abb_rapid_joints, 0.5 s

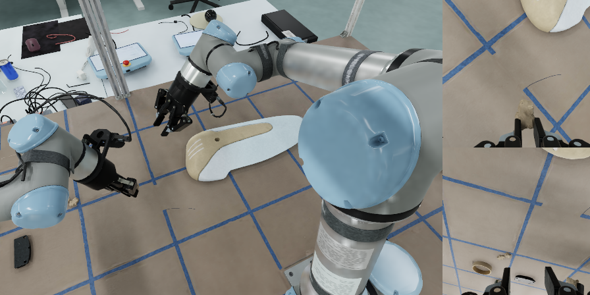R joints 91 -77 101 -116 -53 76, 561 -69 224, 0 59 -80, -96 -21 -16, 39. L joints -101 -95 -118 -53 70 29, 434 65 157, 0 -35 -94, -64 -72 27, 17. Camera -3 1 828, 56 -26 -79, -41 -91 0
T_ROB_R: MoveAbsJ [90.8,-76.6,100.7,-116.0,-53.0,75.8], vmax, fine, tool0;
T_ROB_R: g_MoveTo 38.9;
T_ROB_L: MoveAbsJ [-101.0,-94.7,-118.0,-53.4,70.1,28.6], vmax, fine, tool0;
T_ROB_L: g_MoveTo 16.8;

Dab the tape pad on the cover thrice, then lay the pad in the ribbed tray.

T_ROB_R: MoveAbsJ [91.8,-71.6,104.4,-125.2,-44.5,92.1], vmax, fine, tool0;
T_ROB_R: g_MoveTo 39.4;
T_ROB_L: MoveAbsJ [-94.4,-110.3,-107.0,-48.6,47.3,79.6], vmax, fine, tool0;
T_ROB_L: g_MoveTo 0.0;
